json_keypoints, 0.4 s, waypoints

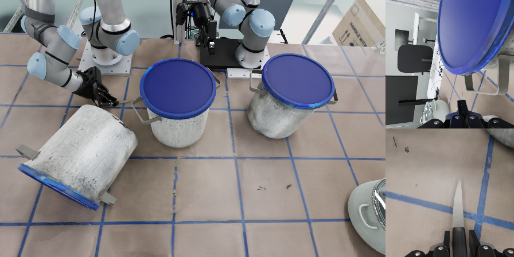R 291 -291 18, -15 55 -82, 97 25 0, 26. L 255 116 280, 89 23 -38, -34 -21 -92, 1. Camera 867 4 795, -49 6 -87, 2 100 6
{"right": {"points": [308.1, -357.6, 116.9, 268.6, -297.2, 18.4, 312.9, -285.6, 18.3]}, "left": {"points": [147.8, 88.9, 326.3, 251.6, 113.9, 270.6, 258.6, 118.3, 289.6]}}

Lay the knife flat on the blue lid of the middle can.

{"right": {"points": [308.2, -358.1, 112.2, 268.9, -297.2, 13.9, 313.0, -285.7, 14.0]}, "left": {"points": [147.6, 89.1, 326.3, 251.6, 114.1, 270.9, 258.4, 118.4, 289.2]}}
